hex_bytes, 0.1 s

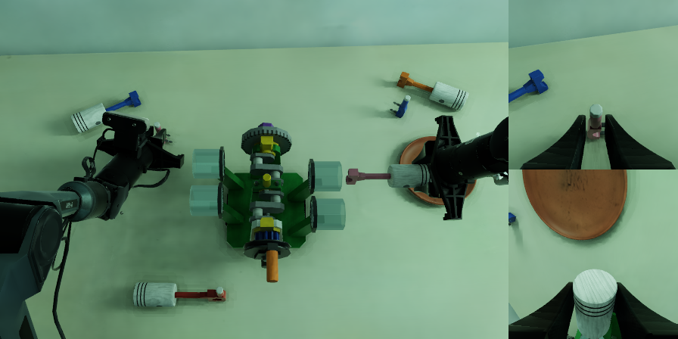R 279 734 347, -26 93 25, 0 26 -97, 39. L -202 805 472, 23 51 83, 96 -1 -26, 21. Camera 855, -1 90 44, 100 1 0

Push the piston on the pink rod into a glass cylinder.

800800800800800800FFF7FC7F97748027ED803CA3
